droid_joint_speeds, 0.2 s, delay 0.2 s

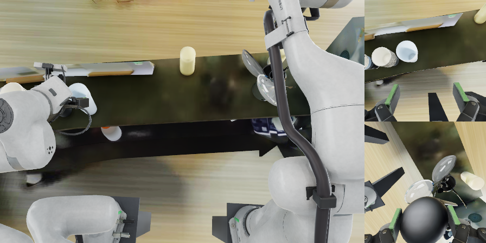R joints 53 2 -51 -81 4 81 -66, 539 -262 524, -2 5 -100, 95 -32 -4, 78. L joints 5 -64 6 -162 1 127 11, 348 361 396, 49 0 -87, 0 -100 -1, 91. Camera 14 -11 1188, 33 1 -94, 5 -100 1

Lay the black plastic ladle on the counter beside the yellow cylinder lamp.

[0.00, -0.02, 0.01, -0.03, 0.00, 0.02, 0.00, 0.58, 0.00, 0.00, 0.00, 0.00, 0.00, 0.00, 0.00, 0.00]
